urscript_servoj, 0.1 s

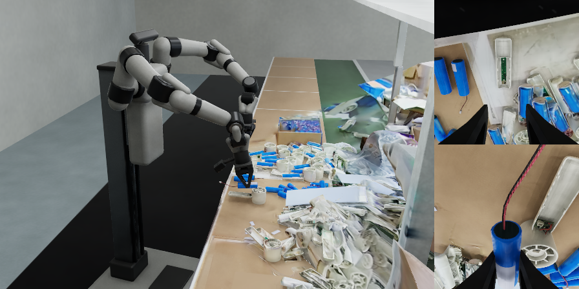R joints -71 31 -82 -74 -75 -49 -25, 487 -141 94, 22 0 -98, -34 94 -8, 20. L joints -73 55 -80 -97 -41 -49 -51, 378 188 141, 0 0 -100, -1 100 0, 36. Camera 926 -1647 823, -33 88 -34, 94 35 0
servoj([-1.2448, 0.5464, -1.4308, -1.2862, -1.3088, -0.8524, -0.4364]) # right
rq_move(199) # right
servoj([-1.2692, 0.9540, -1.3975, -1.6907, -0.7073, -0.8477, -0.8976]) # left
rq_move(152) # left

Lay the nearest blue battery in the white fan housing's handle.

servoj([-1.2328, 0.6180, -1.4843, -1.4496, -1.0729, -0.6883, -0.6349]) # right
rq_move(232) # right
rq_move(148) # left
